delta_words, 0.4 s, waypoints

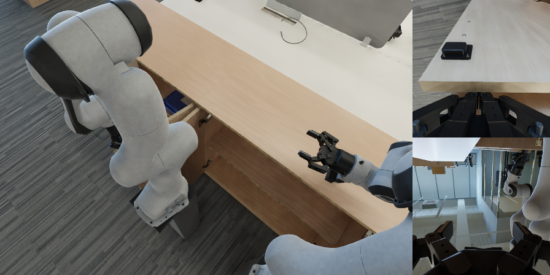R 337 717 391, -86 -12 49, -50 -1 -87, 85. L -316 902 458, 27 90 -35, 80 0 61, 1. Camera 1278, 0 87 50, 100 0 0

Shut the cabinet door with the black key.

R right 0 L left 25 down 5 away 36 tipaway 5 cw 7 tipleft 3 close 1
